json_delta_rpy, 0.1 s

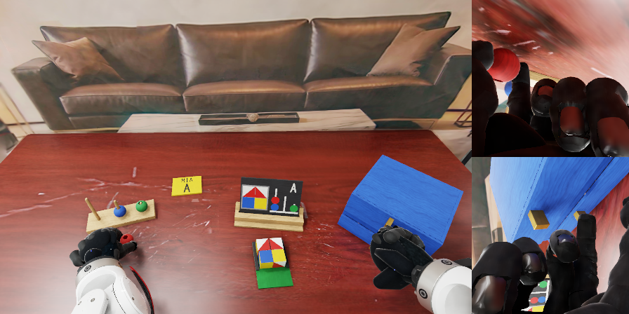R 409 -356 101, 19 -68 -71, -91 -39 13, 25, tips -53 -138 167, -25 -167 161, -30 -151 102, -14 -149 95, -3 -130 70. L 494 271 16, 64 -30 -71, 43 90 0, 27, tips -25 136 201, -10 163 189, -1 133 118, 2 131 100, 14 126 83. Camera 165 -9 616, 73 1 -68, 1 -100 0

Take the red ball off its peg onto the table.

{"right": {"grip": 0.29}, "left": {"position": {"x": -0.5, "y": -0.3, "z": -1.7}, "grip": 0.11}}
